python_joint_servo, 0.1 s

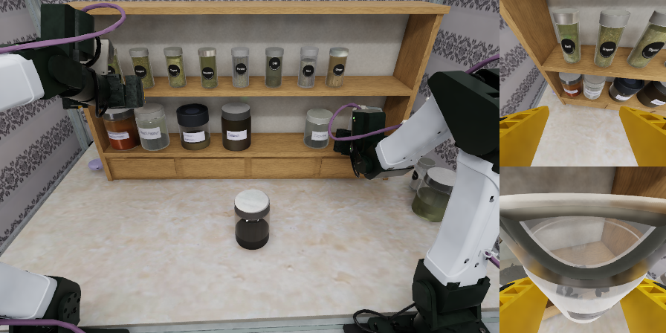R joints 7 98 41 40 27 8, 456 -323 140, 90 -35 -27, -36 -93 2, 79. L joints -6 67 66 -28 -12 -7, 373 283 307, 87 9 -48, 9 -100 -1, 92. Camera -229 12 530, 82 -3 -57, -4 -100 0
right.servo_j([0.114, 1.707, 0.707, 0.695, 0.478, 0.134])
right.gripper.move(0.079)
left.servo_j([-0.101, 1.175, 1.161, -0.490, -0.211, -0.120])
left.gripper.move(0.092)

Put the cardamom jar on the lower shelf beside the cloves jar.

right.servo_j([0.091, 1.800, 0.781, 0.705, 0.449, 0.121])
right.gripper.move(0.038)
left.gripper.move(0.093)
